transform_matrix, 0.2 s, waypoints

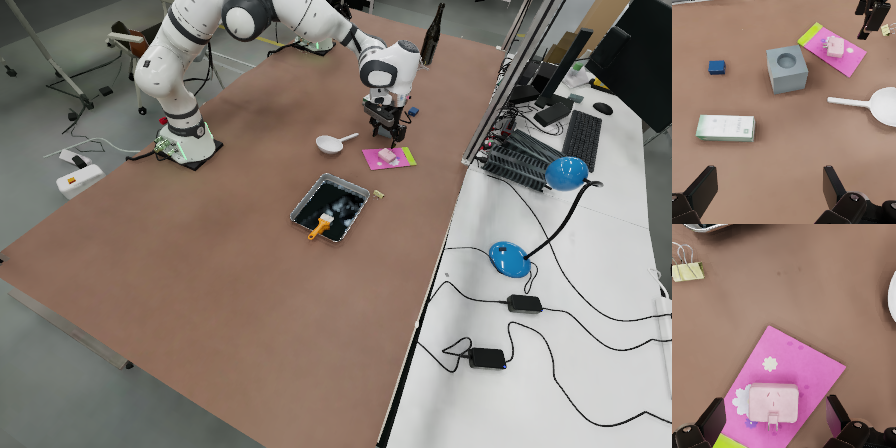R 656 -206 109, -1 0 -100, -95 31 1, 87. L 320 95 296, 54 -15 -83, -22 -97 3, 87. Camera 853 -1153 867, -20 54 -82, 90 44 7
right matrix: -0.314 -0.949 -0.007 0.656 -0.949 0.314 -0.001 -0.206 0.003 0.007 -1.000 0.109; gripper: 0.087
left matrix: 0.810 -0.223 0.542 0.320 -0.167 -0.974 -0.152 0.095 0.562 0.033 -0.827 0.296; gripper: 0.087

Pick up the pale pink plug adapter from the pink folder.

right matrix: -0.345 -0.939 0.000 0.670 -0.939 0.345 -0.001 -0.188 0.001 -0.001 -1.000 0.095
left matrix: 0.787 -0.229 0.573 0.315 -0.161 -0.973 -0.168 0.071 0.595 0.040 -0.803 0.291
